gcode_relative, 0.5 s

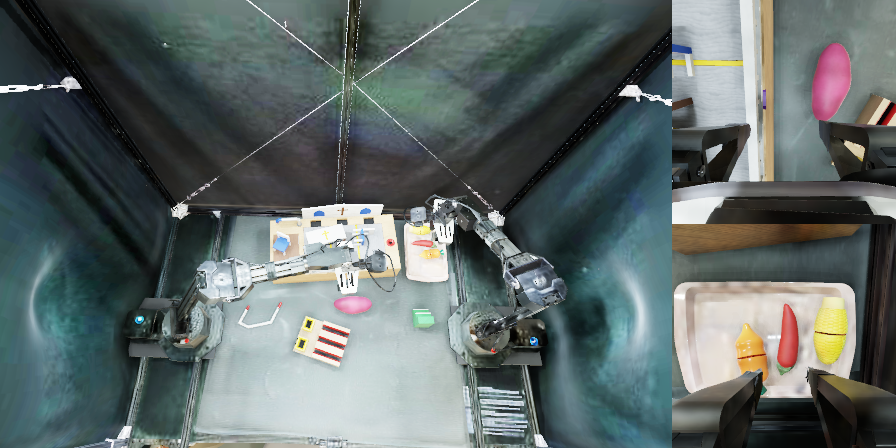R 316 -322 105, -1 14 -99, 100 -1 -1, 33. L 148 -19 153, 8 -8 -99, -99 -11 -7, 64. Camera -198 29 1249, 43 -2 -90, 2 -100 3

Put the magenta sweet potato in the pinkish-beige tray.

T1 G91 G1 X-23.9 Y19.9 Z43.7 A-0.6 B0.0 C0.1 S32.9
T2 G91 G1 X45.8 Y24.0 Z13.9 A-0.3 B1.7 C4.2 S65.0
